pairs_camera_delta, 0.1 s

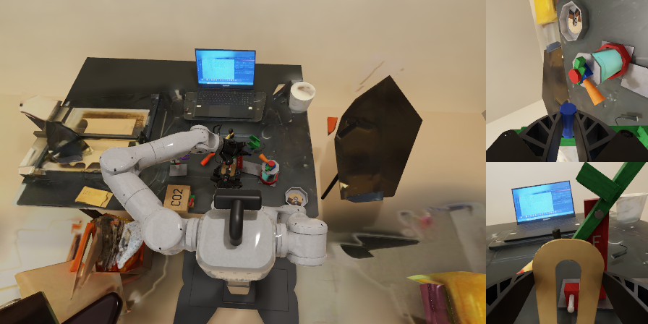R -72 34 1314, 13 -74 66, 98 20 3, 69. L 31 -41 1195, 80 19 57, -60 25 76, 15. Camera 1261, 1 -50 -86

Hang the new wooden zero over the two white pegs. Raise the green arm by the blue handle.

R: position x=+8 y=-18 z=+11 rotation rx=+0.0 ry=+0.3 rz=+0.2 grip=-41 | L: position x=+0 y=+0 z=+0 grip=-15
